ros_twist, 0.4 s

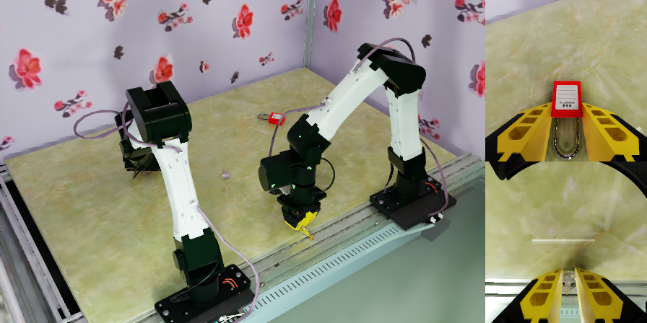R 65 -6 13, -1 -1 -100, 5 -100 1, 17. L 494 196 16, 59 -36 -72, -52 -85 0, 38. Camera -653 644 900, 67 -45 -59, -56 -83 0

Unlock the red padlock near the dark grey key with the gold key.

right_twist: {linear: {x: 0.099, y: -0.044, z: 0.099}, angular: {x: 0.58, y: -0.08, z: -0.15}}
right_gripper: {position: 0.002}
left_twist: {linear: {x: -0.104, y: -0.085, z: 0.096}, angular: {x: -0.51, y: 0.29, z: 0.07}}
left_gripper: {position: 0.000}
